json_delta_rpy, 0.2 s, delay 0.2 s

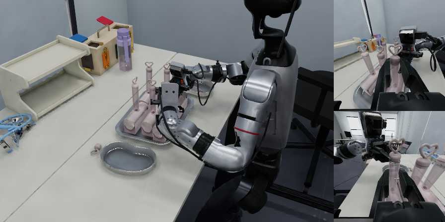R 287 79 136, 8 100 0, 100 -8 1, 20. L 283 93 167, 49 -87 3, -87 -49 -10, 20. Camera -73 907 735, 32 -75 -58, -92 -40 0

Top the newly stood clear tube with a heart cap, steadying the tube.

{"right": {"grip": 0.10}, "left": {"position": {"x": -0.6, "y": 0.7, "z": -2.1}, "rotation": {"roll": -5.4, "pitch": -1.2, "yaw": -0.1}, "grip": 0.10}}
